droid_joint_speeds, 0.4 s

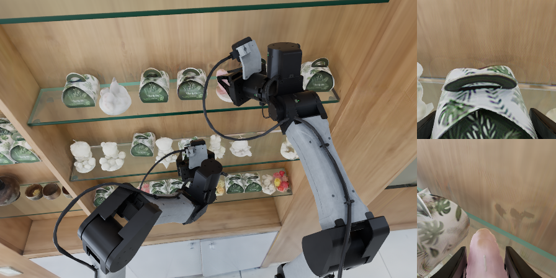R joints 7 87 100 -34 -26 -9, 429 -104 314, 78 54 -31, 56 -83 -1, 30. L joints -46 108 51 37 -52 -15, 409 -6 36, 97 13 -20, 13 -99 0, 70. Camera -118 1 761, 62 -7 -78, -11 -99 0

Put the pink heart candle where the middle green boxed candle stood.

[0.00, -0.02, -0.04, 0.02, 0.00, 0.00, 0.70, -0.01, 0.00, -0.01, 0.01, -0.01, 0.02, 0.31]
